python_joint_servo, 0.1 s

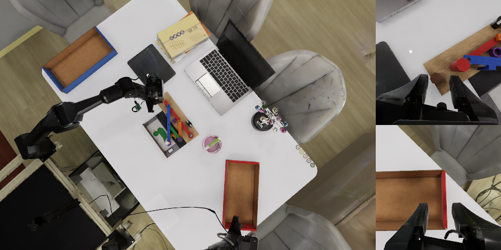R joints -29 121 -110 -7 51 24, 465 -553 128, 35 -31 -88, -70 -71 -3, 35. L joints -15 151 -139 -11 60 24, 573 113 41, 38 -28 -88, -61 -79 -1, 32. Camera 533 -142 1063, 6 7 -100, 77 -64 0
right.servo_j([-0.498, 2.119, -1.920, -0.127, 0.890, 0.427])
right.gripper.move(0.035)
left.servo_j([-0.264, 2.632, -2.420, -0.189, 1.053, 0.416])
left.gripper.move(0.032)

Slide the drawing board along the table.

left.servo_j([-0.262, 2.669, -2.472, -0.191, 1.093, 0.401])
